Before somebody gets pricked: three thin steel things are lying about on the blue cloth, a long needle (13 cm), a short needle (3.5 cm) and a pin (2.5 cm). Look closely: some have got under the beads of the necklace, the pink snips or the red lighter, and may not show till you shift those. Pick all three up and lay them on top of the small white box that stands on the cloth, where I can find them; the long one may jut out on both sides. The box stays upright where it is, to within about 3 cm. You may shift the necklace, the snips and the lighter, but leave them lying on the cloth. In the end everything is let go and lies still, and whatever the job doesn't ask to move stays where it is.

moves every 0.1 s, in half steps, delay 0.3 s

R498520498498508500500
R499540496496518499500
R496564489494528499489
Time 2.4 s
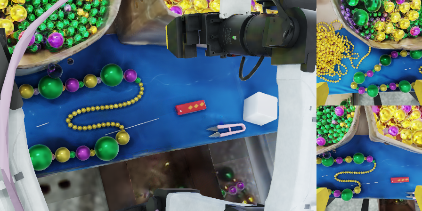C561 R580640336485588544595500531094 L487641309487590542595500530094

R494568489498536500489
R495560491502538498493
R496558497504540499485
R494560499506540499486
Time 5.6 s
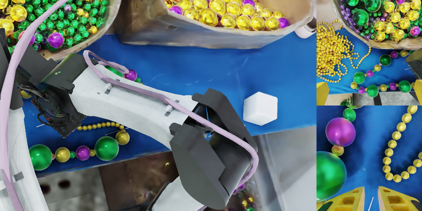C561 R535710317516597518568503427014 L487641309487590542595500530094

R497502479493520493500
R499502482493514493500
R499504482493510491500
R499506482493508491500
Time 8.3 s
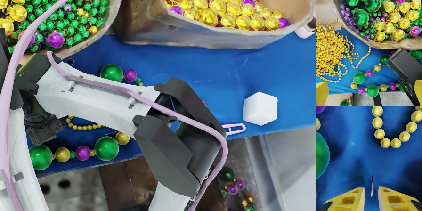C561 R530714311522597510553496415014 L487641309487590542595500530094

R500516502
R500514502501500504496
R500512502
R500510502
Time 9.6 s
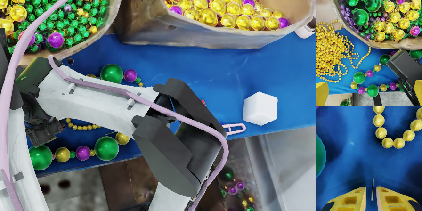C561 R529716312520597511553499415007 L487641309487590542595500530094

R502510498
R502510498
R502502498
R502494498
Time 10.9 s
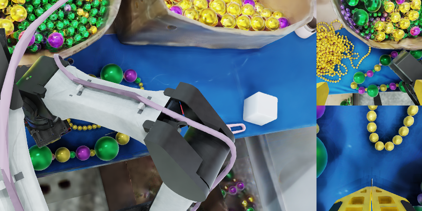C561 R532711311520597511553499415000 L487641309487590542595500530094

R505478505
R503478505
R503478505
R501480506
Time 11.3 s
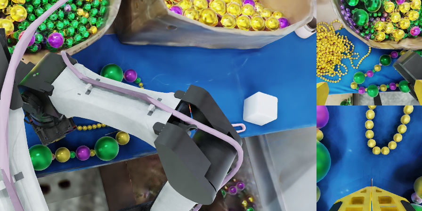C561 R533710311520597511553498415000 L487641309487590542595500530094

R499484506
R497490506
R498496502
hold
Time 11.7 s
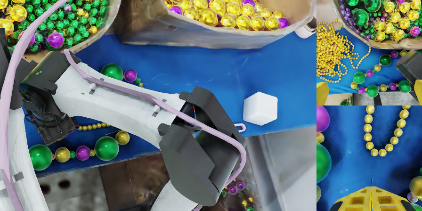C561 R533707312520597511553498416000 L487641309487590542595500530094

hold
hold
R512498504
R525496506500502500500
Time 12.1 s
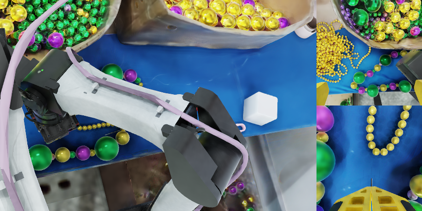C561 R533707312520597511554499416000 L487641309487590542595500530094

R555494508500506500500
R580496508498508498500
R584500504498506498500
R582500506498504498500
R584502506500502498500
R588502509500504498500
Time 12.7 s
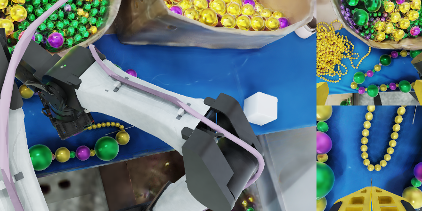C561 R543704314519598510549499413000 L487641309487590542595500530094

R562504507
R561502509500500498500
R569504510501500496500
R585502511501502496500
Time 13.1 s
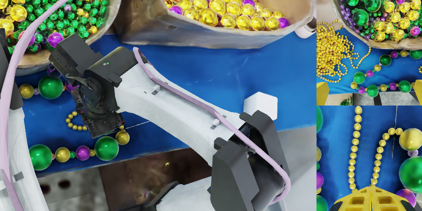C561 R557703316519598509544499410000 L487641309487590542595500530094

R564504507
R562504507501498496500
R568504508499498496500
R585504511498502498500
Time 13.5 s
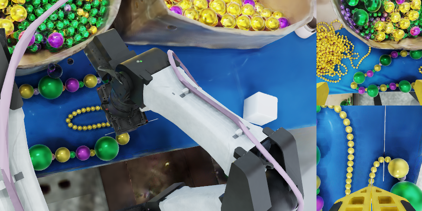C561 R568701318519598508539500408000 L487641309487590542595500530094

R564504507
R560504507498498498500
R566504508498498498500
R581504510498502498500
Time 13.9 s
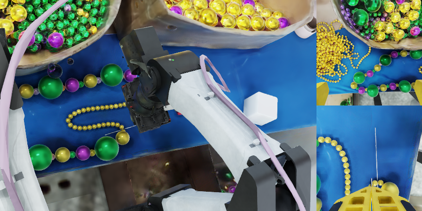C561 R580700319520598507535500406000 L487641309487590542595500530094

R560504507
R555506510500494498500
R563504513500496498500
R581502516502500498500
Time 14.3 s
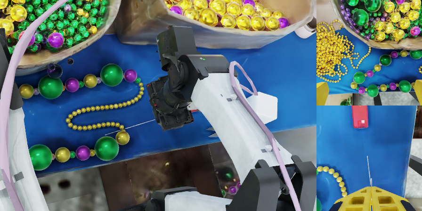C561 R591699320521598505531498405000 L487641309487590542595500530094

R558502517
R555500522504496501500
R562496530504496501500
R580494532506502501500
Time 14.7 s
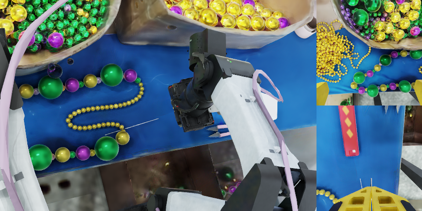C561 R603699320522598503527497404000 L487641309487590542595500530094

R556500529
R554502528504496503500
R560502529504496503500
R580500534504502503500
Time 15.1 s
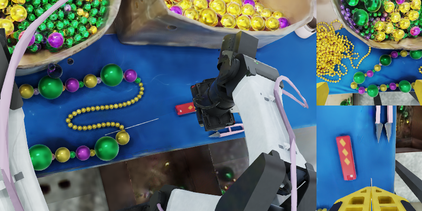C561 R614697321523597502524497403000 L487641309487590542595500530094

R560502529
R558504531506498501500
R564504530506498503500
R580502534506502503500
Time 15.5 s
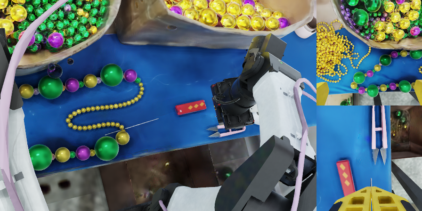C561 R625696323522598501521496402000 L487641309487590542595500530094

R564504530
R560506529506500501500
R563506528504500501500
R570506531504502501500
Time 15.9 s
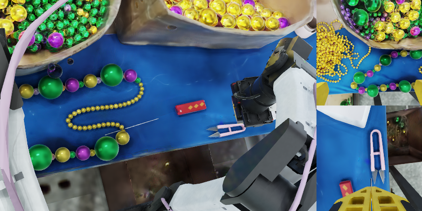C561 R636695325522598501518497402000 L487641309487590542595500530094

R565508526
R549512522504500503500
R539512520
R536514519504500503500
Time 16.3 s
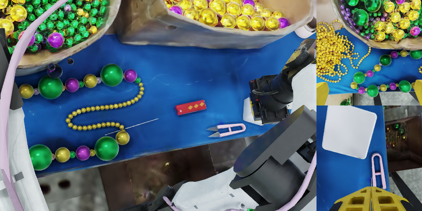C561 R646694327523597501515497401000 L487641309487590542595500530094

R530514519
R524516518
R522516517504500503500
R518514515
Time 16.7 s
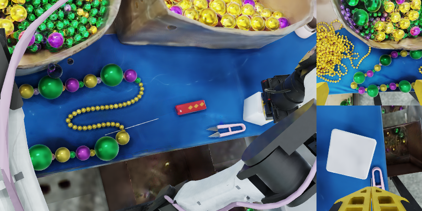C561 R651694328523597501515497401000 L487641309487590542595500530094

R516520515
R514524514
R514528516
R511524518
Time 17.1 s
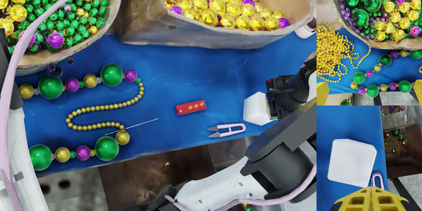C561 R654694328523597501514497401000 L487641309487590542595500530094

R510520518
R510516518
R508516517
R508516517
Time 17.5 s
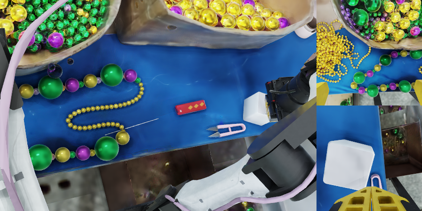C561 R654695328521598499514496401000 L487641309487590542595500530094

R508516517
R508514515
R504510511
R503504507
hold
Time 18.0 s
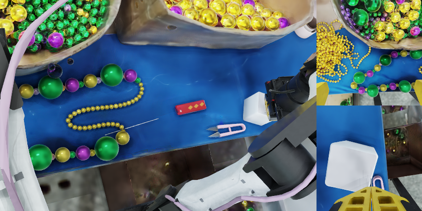C561 R655697329521598501515497401000 L487641309487590542595500530094

hold
hold
hold
R506502501
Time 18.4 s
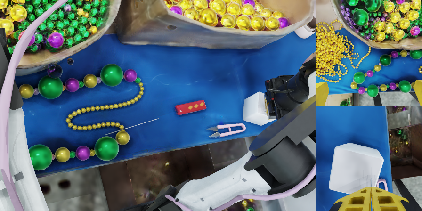C561 R655697330521598502515499401000 L487641309487590542595500530094

R512504504
R517506507
R519504509
R513506508
R507506505
R504504503500500500514
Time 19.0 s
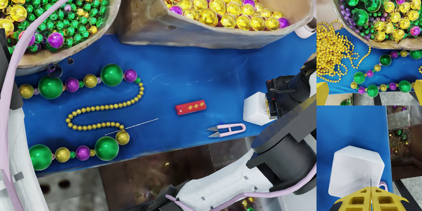C561 R657698331521598501514498401000 L487641309487590542595500530094

R502502502500500500510
R502502500500500500507
hold
hold
